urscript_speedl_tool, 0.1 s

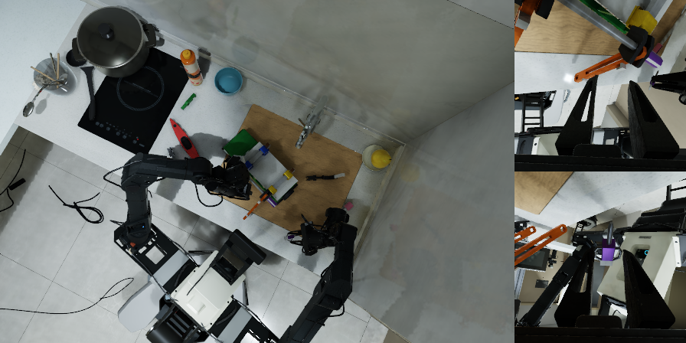R 132 1343 -20, -73 68 1, 15 17 -97, 25. L -33 1250 132, 47 88 -6, 86 -47 -22, 26. Camera 1458, 1 99 16, 100 -1 0

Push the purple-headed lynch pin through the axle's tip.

speedl(in_tool([-0.024, -0.022, -0.016, 0.25, -0.08, 0.30]), a=5) # right
rq_move(255) # right
speedl(in_tool([-0.029, 0.091, 0.047, -0.30, 0.07, 0.15]), a=5) # left
rq_move(182) # left
